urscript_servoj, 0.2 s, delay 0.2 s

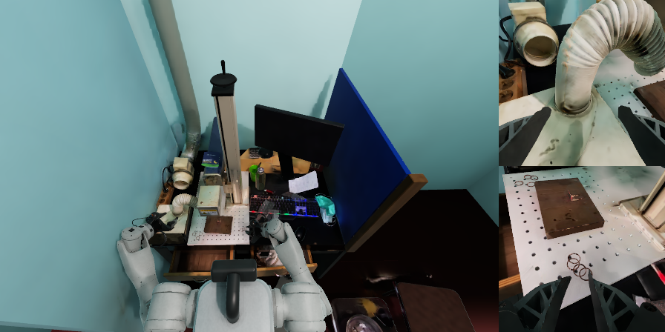R joints -85 -68 71 -108 -20 41 61, 415 -20 41, 34 62 -71, 90 -42 7, 26. L joints 90 -66 -126 -99 15 39 -72, 460 400 126, 75 -31 -58, -38 -92 0, 82. Camera -84 -59 1163, 66 2 -76, 0 -100 -2
servoj([-1.4760, -1.1859, 1.2433, -1.8799, -0.3529, 0.7100, 1.0669]) # right
rq_move(174) # right
servoj([1.5774, -1.1496, -2.1926, -1.7257, 0.2579, 0.6874, -1.2539]) # left
rq_move(0) # left

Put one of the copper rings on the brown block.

servoj([-1.4646, -1.2179, 1.2208, -1.8194, -0.3650, 0.6745, 1.0355]) # right
rq_move(176) # right
